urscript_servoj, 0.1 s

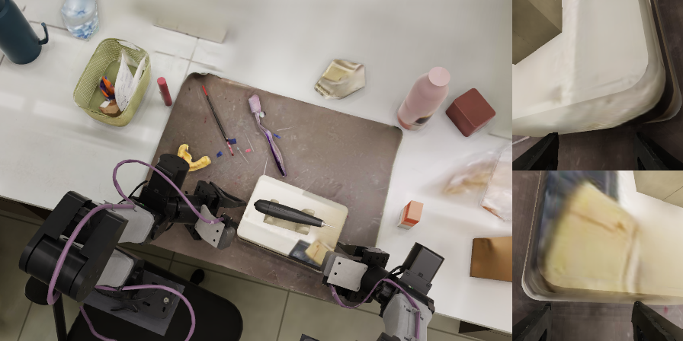R joints -10 76 17 -18 -48 -105, 199 -139 34, 29 70 -65, 91 2 42, 48. L joints -6 81 7 24 47 84, 209 83 30, 35 -77 -53, -82 2 -57, 44. Camera -32 -49 1208, 28 10 -96, 37 -93 1
servoj([-0.1765, 1.3211, 0.3054, -0.3074, -0.8338, -1.8373]) # right
rq_move(119) # right
servoj([-0.1129, 1.4172, 0.1204, 0.4121, 0.8121, 1.4672]) # left
rq_move(129) # left

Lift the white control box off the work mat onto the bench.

rq_move(118) # right
servoj([-0.1098, 1.4319, 0.1250, 0.4112, 0.8333, 1.4661]) # left
rq_move(132) # left
